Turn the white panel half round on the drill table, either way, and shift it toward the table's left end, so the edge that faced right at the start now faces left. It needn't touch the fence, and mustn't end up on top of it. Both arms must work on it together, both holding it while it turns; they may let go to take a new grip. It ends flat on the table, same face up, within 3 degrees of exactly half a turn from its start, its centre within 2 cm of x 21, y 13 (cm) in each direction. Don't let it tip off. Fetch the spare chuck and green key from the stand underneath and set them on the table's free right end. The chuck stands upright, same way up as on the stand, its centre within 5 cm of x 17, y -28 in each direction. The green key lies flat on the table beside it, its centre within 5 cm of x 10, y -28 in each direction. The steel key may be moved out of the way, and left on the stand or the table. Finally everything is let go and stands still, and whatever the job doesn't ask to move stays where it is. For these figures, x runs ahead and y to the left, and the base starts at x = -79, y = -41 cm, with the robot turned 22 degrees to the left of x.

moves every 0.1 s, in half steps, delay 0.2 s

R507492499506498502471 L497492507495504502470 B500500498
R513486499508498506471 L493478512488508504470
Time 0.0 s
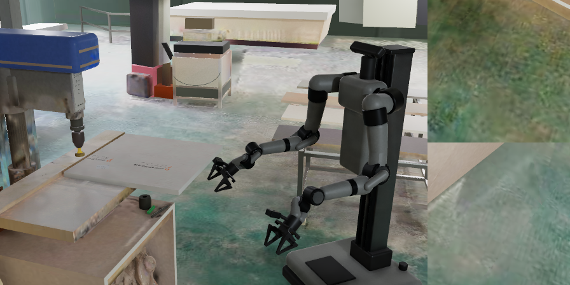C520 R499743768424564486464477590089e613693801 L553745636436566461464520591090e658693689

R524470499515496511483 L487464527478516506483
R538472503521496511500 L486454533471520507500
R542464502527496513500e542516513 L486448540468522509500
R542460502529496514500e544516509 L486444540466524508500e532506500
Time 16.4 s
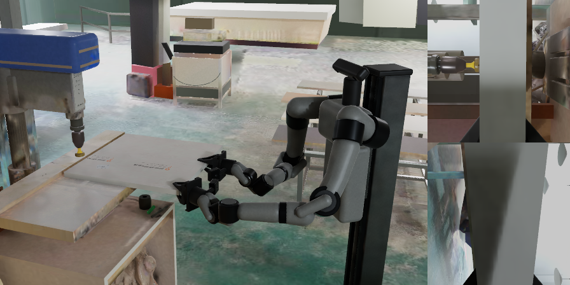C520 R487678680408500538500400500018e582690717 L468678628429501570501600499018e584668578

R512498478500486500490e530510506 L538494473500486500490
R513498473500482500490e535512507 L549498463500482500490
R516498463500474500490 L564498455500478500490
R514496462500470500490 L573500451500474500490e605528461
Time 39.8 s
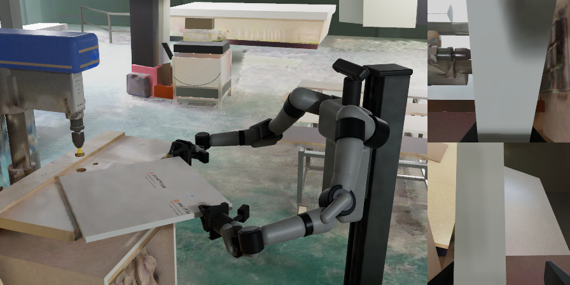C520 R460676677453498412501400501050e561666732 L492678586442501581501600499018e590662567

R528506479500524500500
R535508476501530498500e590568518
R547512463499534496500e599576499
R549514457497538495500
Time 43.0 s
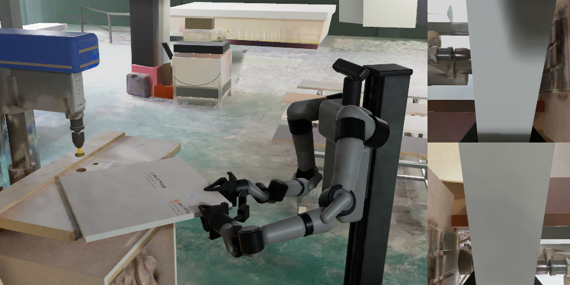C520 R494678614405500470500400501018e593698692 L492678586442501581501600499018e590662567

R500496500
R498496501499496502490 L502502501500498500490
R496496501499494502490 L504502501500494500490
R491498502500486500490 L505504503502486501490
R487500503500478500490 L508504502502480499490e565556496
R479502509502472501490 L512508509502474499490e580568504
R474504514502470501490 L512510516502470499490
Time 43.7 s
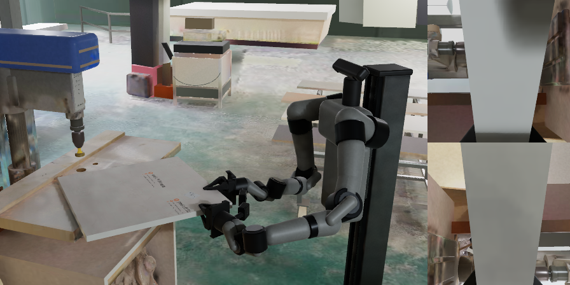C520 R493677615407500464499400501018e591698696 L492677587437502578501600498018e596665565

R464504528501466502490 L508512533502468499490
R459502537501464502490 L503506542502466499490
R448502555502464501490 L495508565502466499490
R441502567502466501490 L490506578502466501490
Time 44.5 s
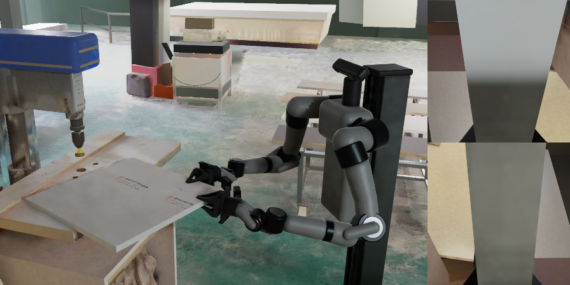C520 R477678630435500424500400500018e576686720 L487678604408502538501600499018e617689580

R433498582500478500490 L469498601502478501490
R436496576500482500490 L468498597502482501490
R443498568500486500490 L471500585502486501490
R446498562500490500490 L473500580501488498490e463500552
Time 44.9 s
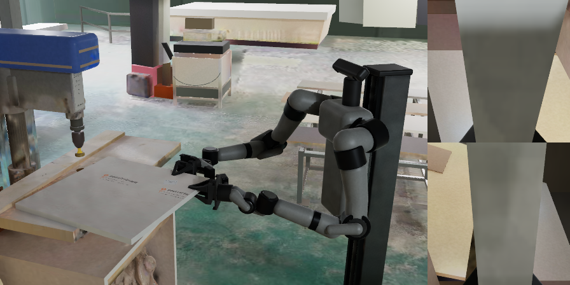C520 R465678645452500412500400500018e562673725 L480678622402501520501600500018e612695596

R459500545500492500490 L480502561501490498490e471498538
R466502536500496500490e461478450 L484504554501494498490
R475502524e473490454 L490504539
R481504518500500500490 L496504532500498500490
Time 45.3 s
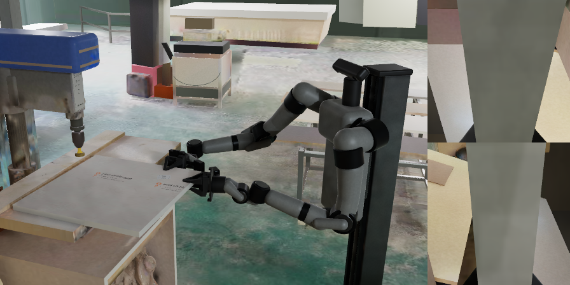C520 R457678655461500408500400500018e551663719 L475678633401501511501600500018e606696605

R487504511 L500504523
R490504508e495500488 L503504519
R492504506e502510494 L506504518
R492502506 L506504516
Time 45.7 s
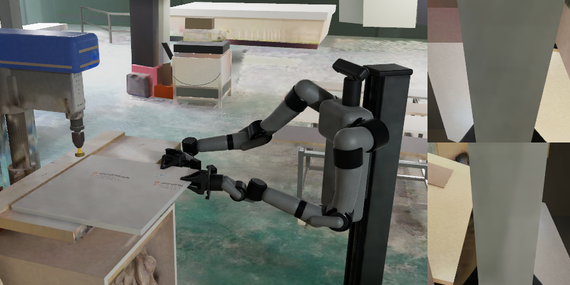C520 R455678657463500407500400500018e547660713 L473678636400501508501600500018e604695608

R492504508 L506506516
R492504508 L506506516
R494502507 L506506516
R494502507 L506506516
R492504506 L504504516
R492504506 L506506516
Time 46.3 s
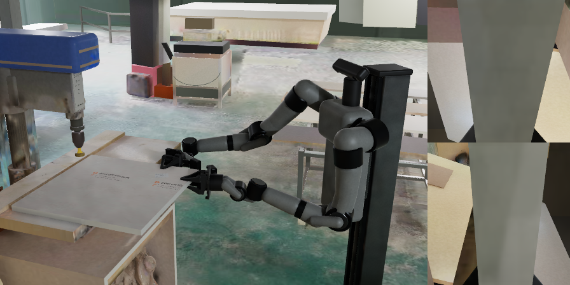C520 R455678657463500407500400500018e547661713 L473678636400501508501600500018e604695608

R494502507 L506506516
R494502507 L506506516
R494502507 L506506516
R494504507 L506504516
R494504507500504500540 L506506516501502498532
R494504507500504500540 L506506516501502498532
R497504505500502500540 L505506514501502498528
R503504497501498498540 L500516494497498497508
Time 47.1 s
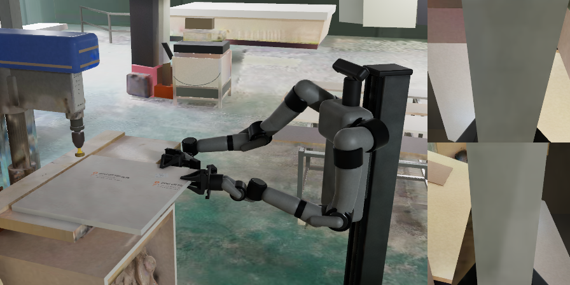C520 R453677658461500408501400500043e547661713 L474676639401500510500600501042e604695608

R503504497501498498526 L500516492
R502502499498500499514 L501512498
L501510498
L501510498
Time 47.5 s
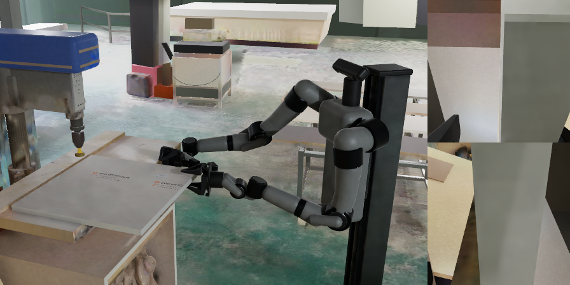C520 R453678658461500408500400499082e547661712 L473676639400499510499600501049e603695609

L501508498
L500506500
R507500514 L508504500
R511500528 L517504498
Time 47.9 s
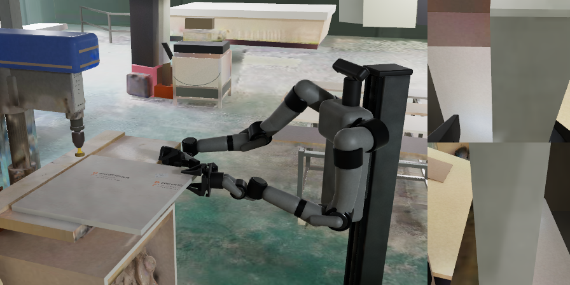C520 R453678658461500408501400500083e548662713 L474677639400500509500600500049e604696608

R523508562501502496500 L532500496
R531512585498504491500e542540544 L542494497
R531526579490510475500e559556543 L537496500
R529542555480516459500 L527500501
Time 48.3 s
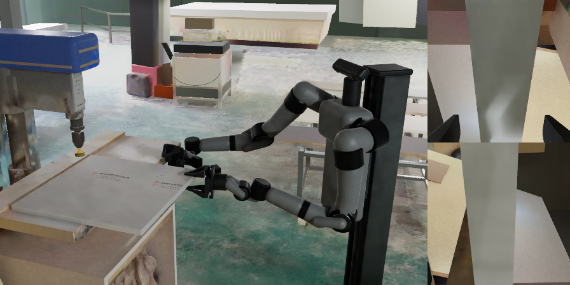C520 R456676664461498408500400502083e551665717 L477678637400501509501600500049e607696608

R527550532475516454500 L521496499
R523552531477518455500 L519490497
R519544524477518455500 L516494494
R520542518477516455500 L516494494
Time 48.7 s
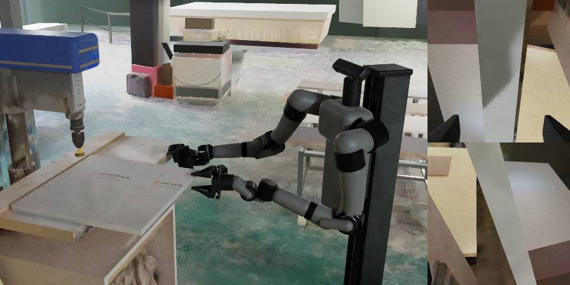C520 R461681675450495414476405519083e564675725 L482678637400501509501600500049e612697606

R519546513477516455500 L515494491502502501500
R517546513475516454500 L515494490
R515538512478514459500 L530494450502510501500
R513532512482512466500 L547492417502520501500
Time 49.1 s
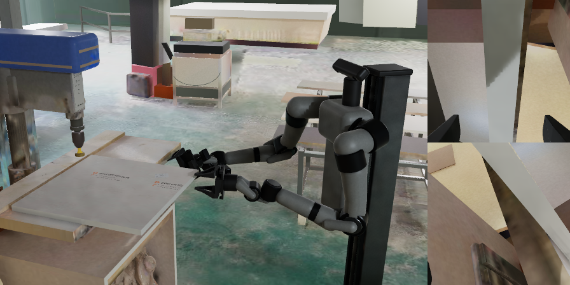C520 R463688679438497421452422541083e576681731 L485678636400501509500600499049e616698603

R511526513482514466500 L538494417498516501500
R509530513481516464500 L527496460500514500500e525480436
R511534511477518461500 L517494484502512501500e511484457
R510538515476520458500 L509490482499508502500
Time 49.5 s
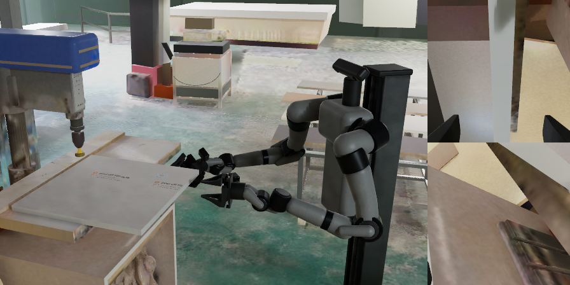C520 R465693681431502428439445557083e585684732 L492678621402502517501600499049e623696592

R510536515475524460500 L506484487501506504500
R508536517475528460500 L507484489501506504500
R507536514475530460500e521512491 L507486483501506502500
R502538515477532463500e512514485 L508486484501508502500
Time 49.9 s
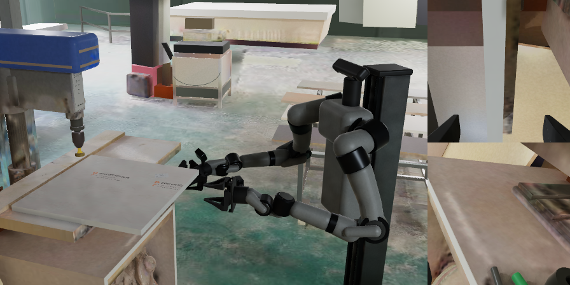C520 R468701683423513437436474573083e591687732 L494679616402502521502600499049e625694587

R498538514482538466500 L510486480501508502500
R497540512485542469500 L510488478501508502500
R492540508492546475500 L512488472501510502500e508478463
R489542503499550479500 L514488471501512502500e509474459
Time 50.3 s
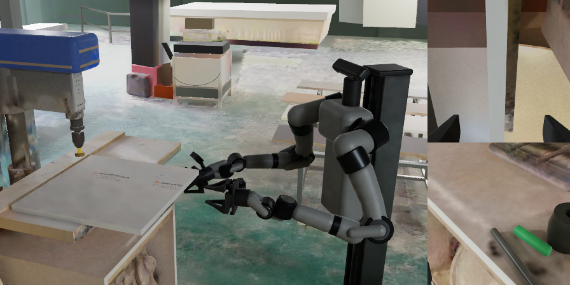C520 R468709687414526455454500589083e593690728 L495678611403503525502600499049e627692583

R481534503506552487500 L514488464501512502500
R478534506509552488500e476530394 L512488462501512502500
R482534506507544487500e481526392 L506496477499508502500
R486528498504536491500 L501494496
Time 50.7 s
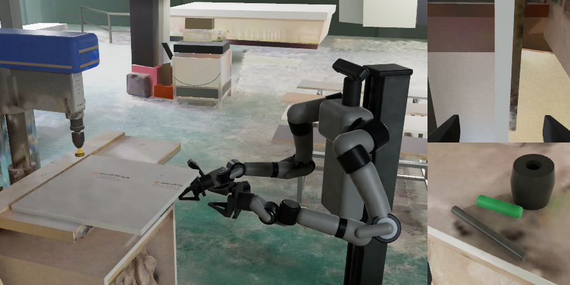C520 R465718689408539491492503600083e591696713 L498677603405502532502600500049e629688576

R488518497503526495500 L502492509
R492512500505520497500e490504429 L500492508
R496504501502512499500e496502451 L500492508
R500504500 L502492509
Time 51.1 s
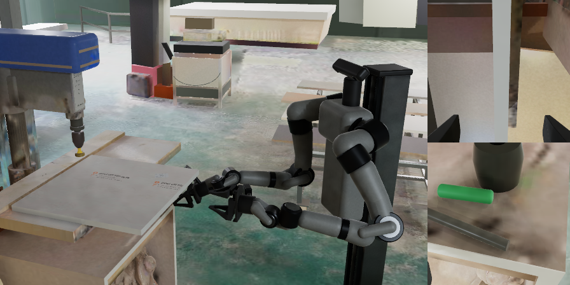C520 R463722689410543509510501599083e588698699 L498677601405502532501600498049e630686574

R499504504 L501494504
R499504504 L501496504
R501506504 L499496502
R501504502
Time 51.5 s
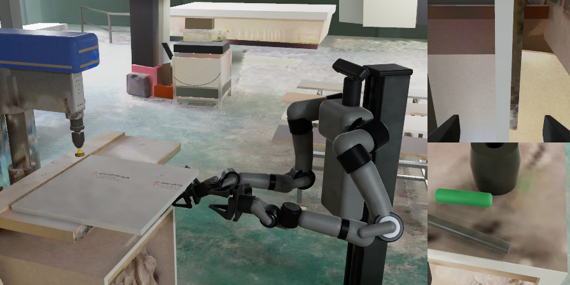C520 R463722689410543512514501599083e588699694 L498677601406501533501600499049e629686574

R499504502
hold
hold
hold
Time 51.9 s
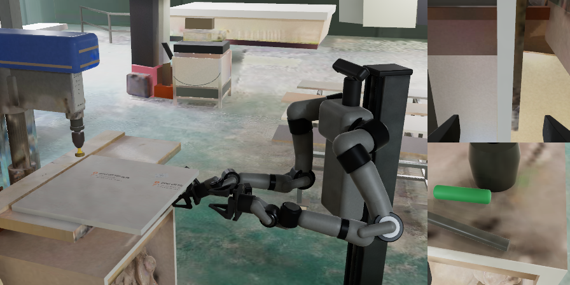C520 R463723689411543512514501599083e588699694 L498677601406501533501600499049e629686574

hold
B504503499
B508505499
B512508499
B515510498
B516511498
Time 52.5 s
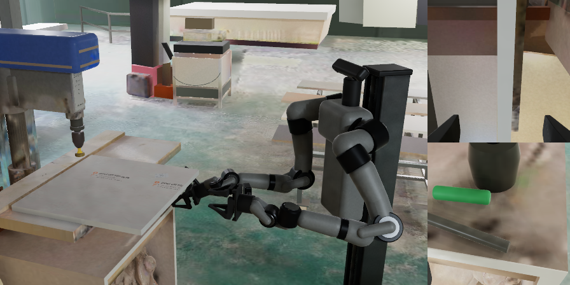C520 R462723689411543512514501599083e587699693 L497677601406501533501600499049e628686573

B516511498
B516511498
B516511499
B516511499
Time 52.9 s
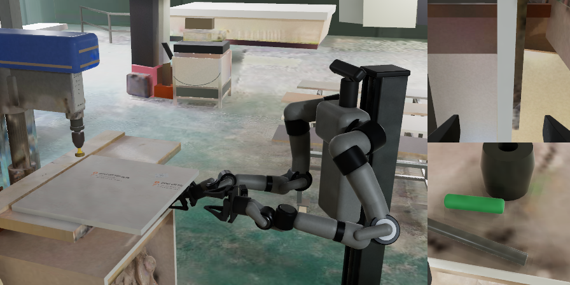C520 R459723686411543513514501599083e584699690 L494677598406501534501600499049e625686569

B516511499
B512509499
B508506499
hold
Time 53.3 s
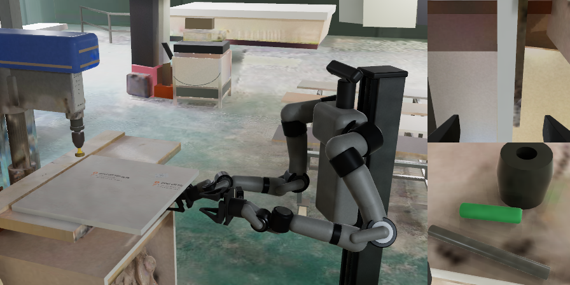C520 R456723682411543513515501599083e581699686 L490677594406501534501600499049e622686566

hold
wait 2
R481502501500504498500
R462504503500510498500
R449498507500516500500e448480443
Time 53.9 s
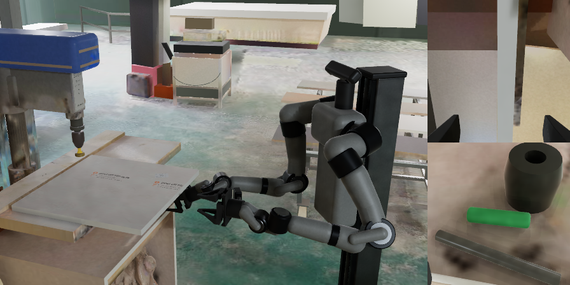C520 R454724681411544513515500599083e579698684 L489677593406501534501600499049e620686564

R445494504500516502500e446474438
R449500497496512501500
R453500496496508501500
R464500505499506498500
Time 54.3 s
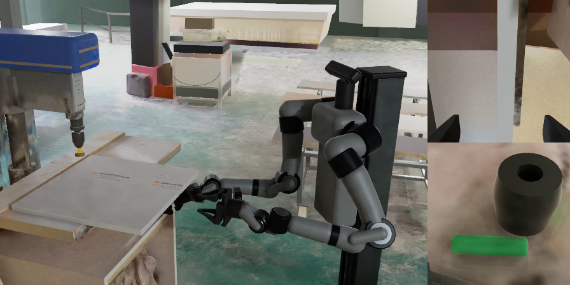C520 R446725683414545522524499597083e570695676 L489677593406501534501600499049e620686564

R471504507497504495500e464472462
R482502508496504491500e474474456
R489504493493500488500
R493500488495498488500
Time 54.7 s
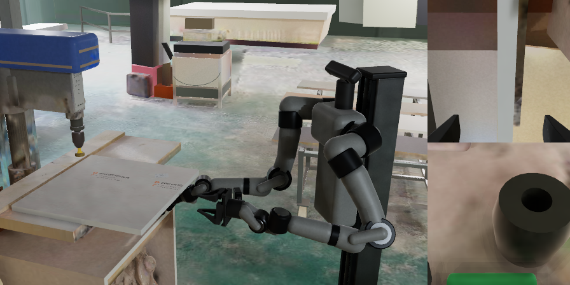C520 R439727686417549526530499595083e561689671 L489677593406501534501600499049e620686564

R494500499497498489500
R500504502495500488500e484478467
R498502500495500488500e484474459
R499498489493500488500
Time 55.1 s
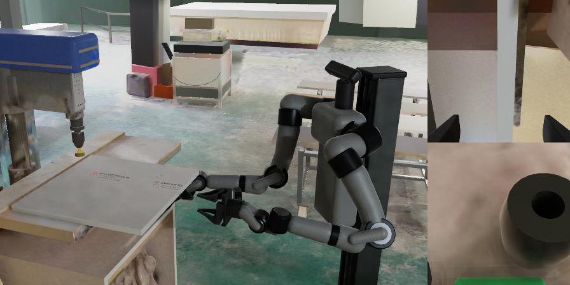C520 R438727684420555524528499596083e558686667 L489676593406501534501600499049e620686564

R495494486493498488500
R499496498495500488500
R501504502495500488500e482476481
R500504498495498488500e481472479
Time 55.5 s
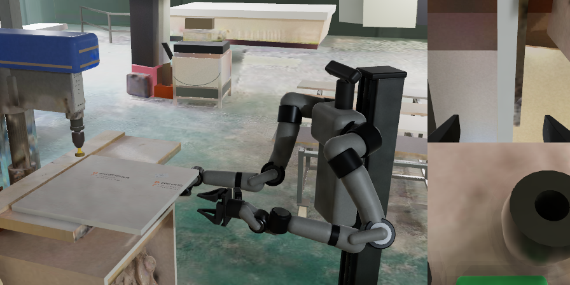C520 R438727683426563522529500596083e555682663 L489676593406501534501600499049e620686564

R498500491493498488500
R496496491495498488500
R496498499495500488500
R498502501495500486500
